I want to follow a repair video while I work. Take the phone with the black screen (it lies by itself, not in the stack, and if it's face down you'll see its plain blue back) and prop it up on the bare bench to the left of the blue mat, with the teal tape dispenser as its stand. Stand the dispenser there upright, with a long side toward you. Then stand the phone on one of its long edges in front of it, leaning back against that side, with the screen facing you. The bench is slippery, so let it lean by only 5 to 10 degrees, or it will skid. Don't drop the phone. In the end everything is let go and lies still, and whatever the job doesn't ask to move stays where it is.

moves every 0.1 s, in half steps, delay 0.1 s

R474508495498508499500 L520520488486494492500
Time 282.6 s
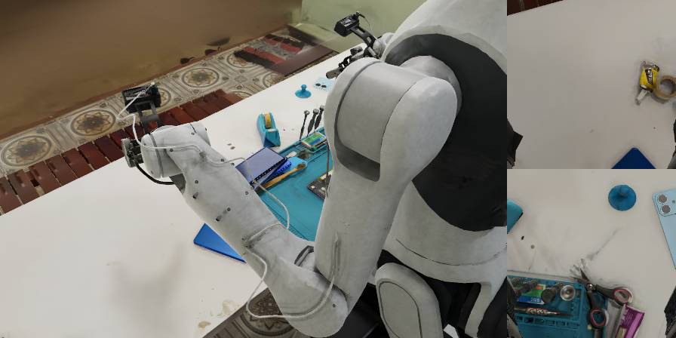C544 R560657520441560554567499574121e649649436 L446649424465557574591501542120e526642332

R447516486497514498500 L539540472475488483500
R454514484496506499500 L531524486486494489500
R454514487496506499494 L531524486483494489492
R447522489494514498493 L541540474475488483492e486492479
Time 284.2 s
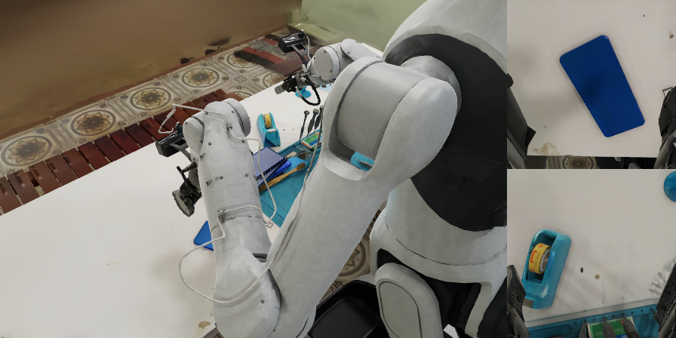C544 R527668511463568563587501550108e614648434 L472675407481595522573499568100e503626318

R460520483497506498500 L529534482489486489500e465470496
R464520484497506498500 L521532483491486493493
R464522484497508498500 L528536481490480490493
R462522480497506498500 L532538482490482487500e490494503
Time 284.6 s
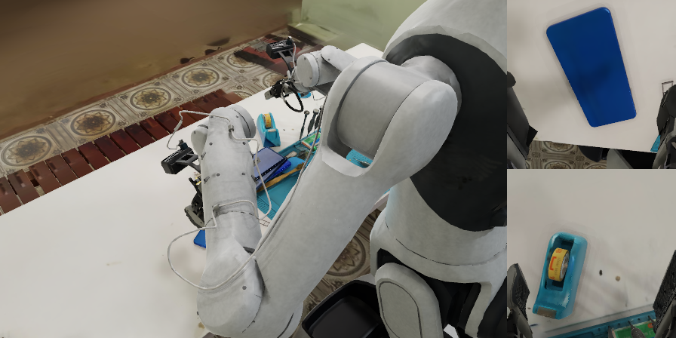C544 R519672509468570564590501544103e607646433 L478682403486598512563499578096e499623318

R477512490e486494512 L515520491495490493500e483486502
R483512489498502499493e490494513 L506516492497492498500
R485514493500504497493 L512518491495490496500
R483514489 L516520490495490493500
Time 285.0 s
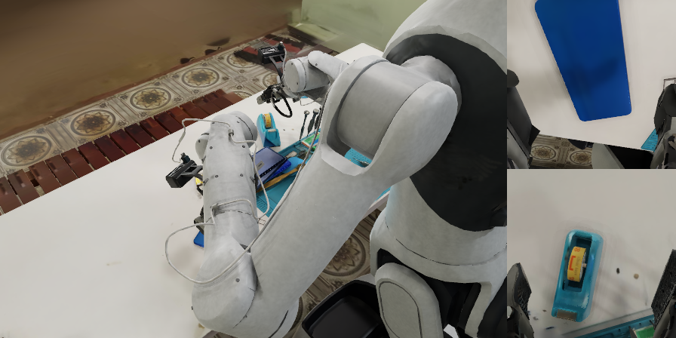C544 R514675506471571564591501541099e603644434 L482687400491599507556499583094e497622318

R485510490 L513516493497492495500e486488502
R489510494498502499500 L509512495498494496500e482484501
R489510494 L502510494496496499500
R489508494 L505510494497494498500
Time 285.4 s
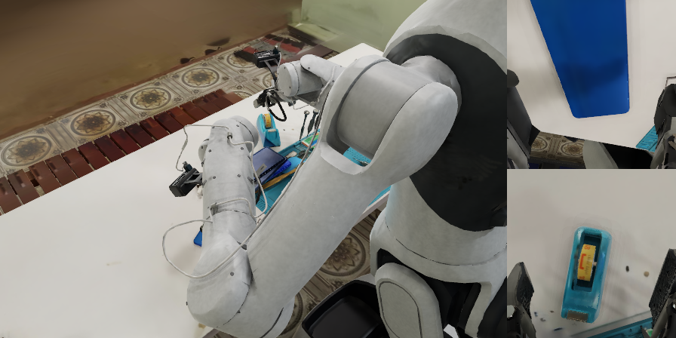C544 R512677505472571564592500539097e600643433 L485690399494600505551499586094e496621318

R492510494498502499500 L507510495497494498500
R492510494 L508510496497494498500
R494506498 L507506498e496496502
R498504499
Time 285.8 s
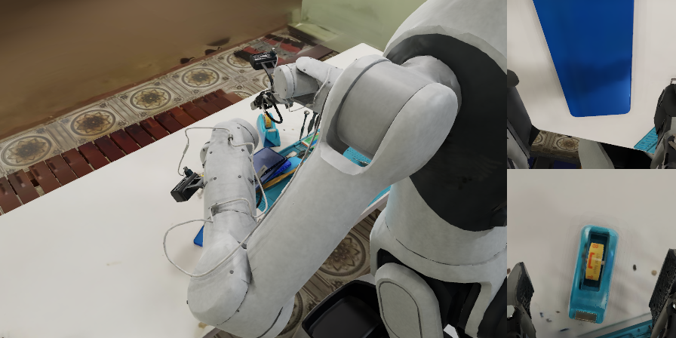C544 R510678504473572564592500539097e599642433 L486692398496600502548500588094e496621319

hold
hold
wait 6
R500528503500510500491 L504520498500494497500
R502550504500518500491 L507534495498490493500
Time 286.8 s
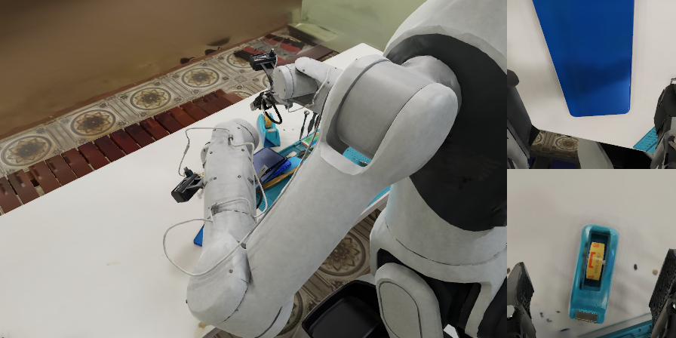C544 R510679504474572565593500537095e598642433 L487693398496600502547500588094e496622319

R501548498498514499495 L509534492497492495500
R498536499498508499491 L504526495498494496495
R500532500500504500492 L505524497498494496495
R501530498500502500495 L502520497
